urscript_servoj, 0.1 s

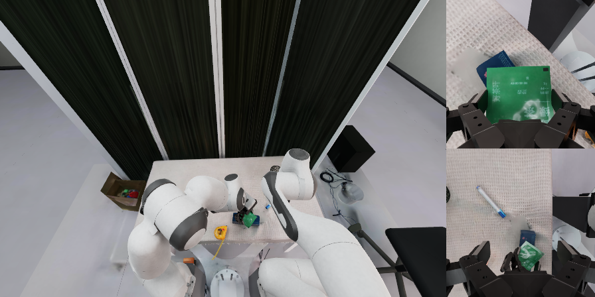R joints -1 -40 -1 -154 -1 113 44, 325 -262 300, -3 -1 -100, -100 0 3, 85. L joints -38 14 -7 -140 -44 146 80, 299 -118 69, -28 -30 -91, -76 65 2, 79. Camera -61 -12 1119, 65 4 -76, 3 -100 -2
servoj([-0.0171, -0.6916, -0.0121, -2.6938, -0.0199, 1.9722, 0.7694]) # right
rq_move(0) # right
servoj([-0.6553, 0.2491, -0.1176, -2.4379, -0.7692, 2.5483, 1.3923]) # left
rq_move(19) # left

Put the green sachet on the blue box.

servoj([-0.6469, 0.2848, -0.1376, -2.4344, -0.8380, 2.5953, 1.4395]) # left
rq_move(137) # left
